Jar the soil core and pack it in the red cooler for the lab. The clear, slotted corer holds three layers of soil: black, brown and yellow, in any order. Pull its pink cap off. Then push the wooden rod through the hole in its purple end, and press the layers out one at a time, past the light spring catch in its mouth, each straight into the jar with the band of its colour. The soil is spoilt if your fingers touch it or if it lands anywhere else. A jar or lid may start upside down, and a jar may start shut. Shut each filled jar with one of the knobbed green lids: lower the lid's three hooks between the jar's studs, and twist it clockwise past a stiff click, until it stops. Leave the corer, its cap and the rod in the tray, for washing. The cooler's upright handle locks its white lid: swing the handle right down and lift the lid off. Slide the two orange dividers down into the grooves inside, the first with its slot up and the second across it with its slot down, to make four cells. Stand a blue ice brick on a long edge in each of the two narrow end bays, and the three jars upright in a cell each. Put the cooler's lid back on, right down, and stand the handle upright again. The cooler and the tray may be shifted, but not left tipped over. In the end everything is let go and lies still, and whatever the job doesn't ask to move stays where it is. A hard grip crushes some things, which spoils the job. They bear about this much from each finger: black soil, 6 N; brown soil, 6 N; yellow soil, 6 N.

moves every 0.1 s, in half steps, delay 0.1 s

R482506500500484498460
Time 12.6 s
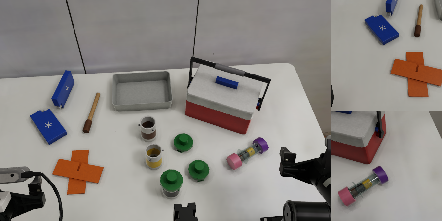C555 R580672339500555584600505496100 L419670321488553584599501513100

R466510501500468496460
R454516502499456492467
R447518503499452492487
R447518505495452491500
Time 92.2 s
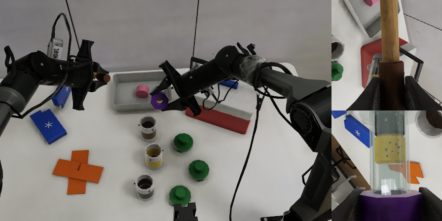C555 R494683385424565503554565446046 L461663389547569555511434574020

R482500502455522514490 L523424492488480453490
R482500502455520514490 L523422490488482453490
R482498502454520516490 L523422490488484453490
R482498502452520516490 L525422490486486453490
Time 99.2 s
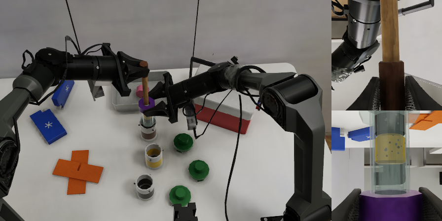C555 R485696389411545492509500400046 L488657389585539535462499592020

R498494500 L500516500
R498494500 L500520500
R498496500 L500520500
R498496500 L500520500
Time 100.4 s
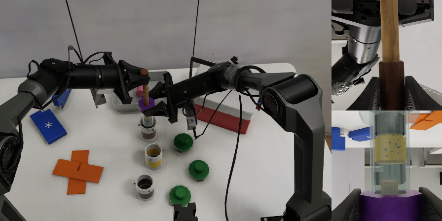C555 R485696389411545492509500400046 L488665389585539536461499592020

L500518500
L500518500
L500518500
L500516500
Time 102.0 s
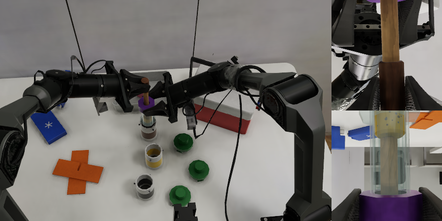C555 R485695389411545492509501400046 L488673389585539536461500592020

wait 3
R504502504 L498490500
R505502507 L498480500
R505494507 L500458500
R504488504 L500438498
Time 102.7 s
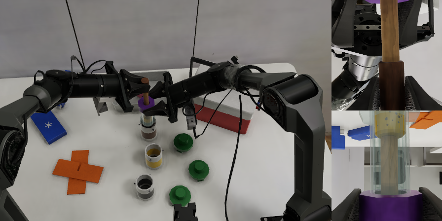C555 R485695389411545492510501400046 L487672390584540536461500592020

R504492502 L500444498
R506486501 L500436496
R506482501 L503428494
R506474501 L503416492
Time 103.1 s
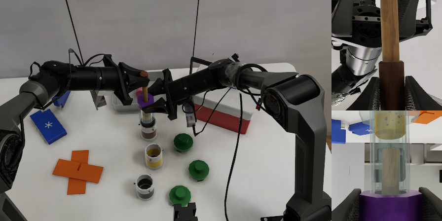C555 R484691389410544492509502400046 L487665390584540536460501592020

R506472499 L503410492
R506484499 L501434492
R506498499 L501458492
R506508499 L501476492
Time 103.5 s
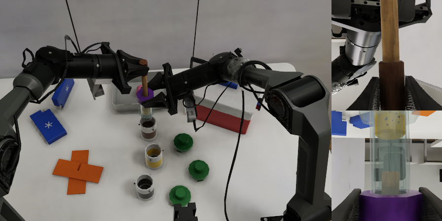C555 R485686390410544492509502400046 L487657390584540536460501592020

R506510501 L501480492
R506510501 L501480494
R506510501 L501480494
R504508500 L501482494
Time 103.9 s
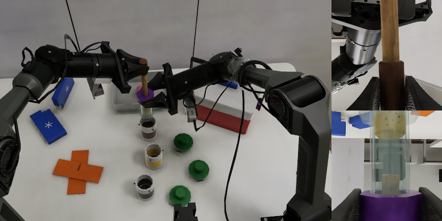C555 R485686389411544492510502401046 L487656390584540536460501592020

R504508500 L500488496
R502506502 L500494498
R502504502
R502504502
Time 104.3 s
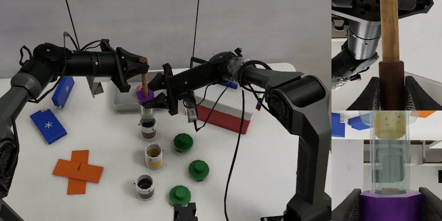C555 R485687389411545492510501401046 L487654390585539536461500592020

R502504502
R502504502
R502504502
R502504502
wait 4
R500500484 L502498482
R497498466500496500490 L501498466500504500490
R497498442500492500490 L499500444
R493492425502488502490 L499506428498508500490
R494488419504488502490 L500510420498508500490
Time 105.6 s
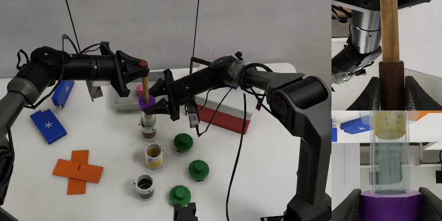C555 R486688382412545488513499401046 L488652382585539534463499593020

R492488417504488502490 L500510418498508500490
R492488415504488502490 L500510420498508500490
R492488417504488502490 L500510420498508500490
R494490417504488502490 L500512420498508500490
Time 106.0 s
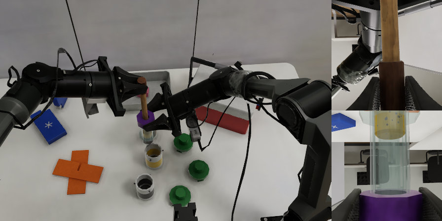C555 R485688368413545481521499402046 L487652368587539531467499594020

R494490417504488502490 L500512418498508502490
R494490417504488502490 L500514418498508502490
R494490419504488502490 L499514422498508502490
R495492443504492502490 L499514446496506502490
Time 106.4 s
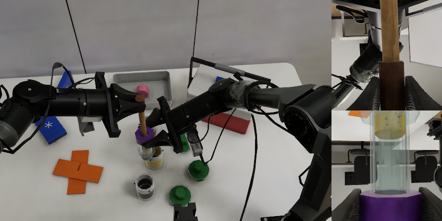C555 R485688356414545476527499404046 L487652356588538528470499595020

R495492449504492504490 L498514454496506502490
R495492451504494504490 L500514456
R495492451504494502490 L500516456496504502490
R496492457502494502490 L500516462
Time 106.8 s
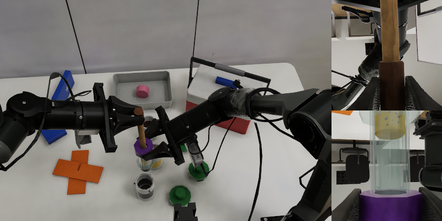C555 R485688348415545472531499405046 L487651348589538525473498596020

R495490465 L499514470
R495490469502496502490 L500514474496504502490
R494490473 L500514476496504502490
R496492474504496502490 L500516478496504502490
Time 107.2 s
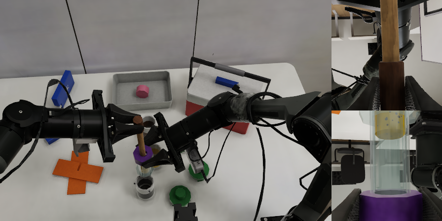C555 R485688344416545470533499405046 L487651344589538524474498597020

R497492472 L500516478
R496490478 L500516484
R498494484 L501518490
R497498488 L503522492
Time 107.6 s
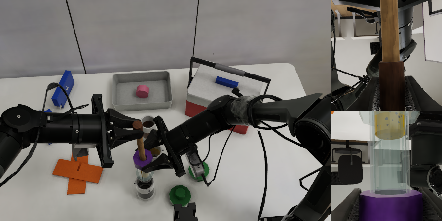C555 R485688341416545469534499406046 L487651341590538523476498597020

R497496490 L503520494
R497494494 L502518496
R496492496 L500516500
R496492496 L500516500
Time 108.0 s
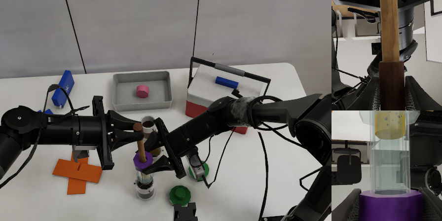C555 R485688340416545469535500406046 L487652340590538523476498597020

R494492495 L500516500
R494492495 L500516498
R496492496 L500514500
R498494498 L502508500
L502504500
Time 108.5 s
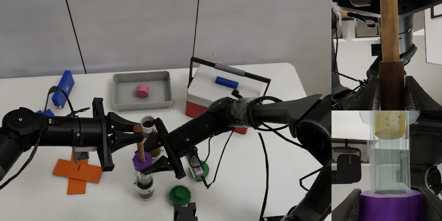C555 R485687340416545469534501406046 L487654340589539522476499597020

hold
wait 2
R500504500498498500490 L502504498
R498506498 L502506498498500502490
R498512498 L502510498
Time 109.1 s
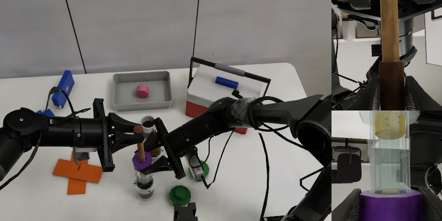C555 R484687340416545470534501406046 L487654340589539522476499597020

R498516498 L502512498
R500520498 L500516500
R500522498 L500516500
R500522498 L502512498
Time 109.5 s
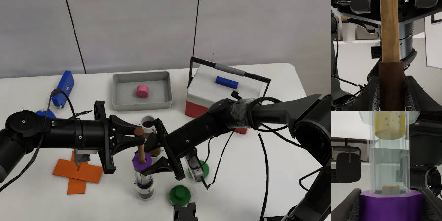C555 R484688339416544469535502406046 L487656340589541522476499597020

R498522498 L502512500
R500522500 L500512500
R500522500 L500510500
R500522500 L500510502
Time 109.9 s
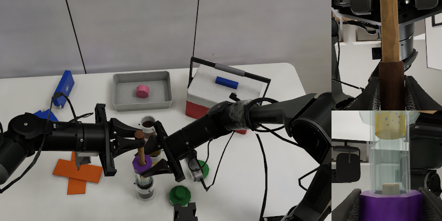C555 R484691339416544469535502406046 L487659339589541522476499597020

R498522500 L498510504
R498522500 L497510506
R498520500 L497508506
R500516500 L500504504
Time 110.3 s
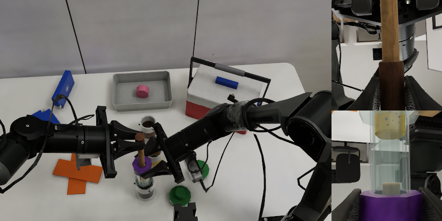C555 R484693339416544469535502406046 L487662339588541521477499597020

R500512500
R500510500 L500496504
R500510498 L500496504
R500510498 L500496504
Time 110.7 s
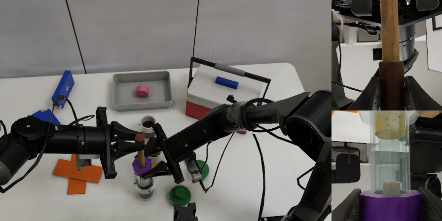C555 R484694339416544469535502406046 L487662340589541522477499597020

R500508498 L500496502
R500504498
hold
hold
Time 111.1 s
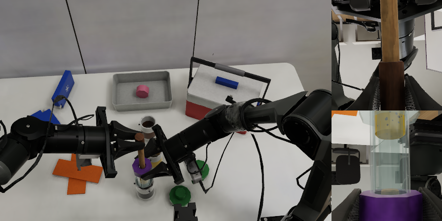C555 R484695339416545469535501406046 L487662340589541522476499597020

hold
R502498500 L500510498
R504498502500502502490 L500522498
R504498502 L500534498
R502498502 L500540500
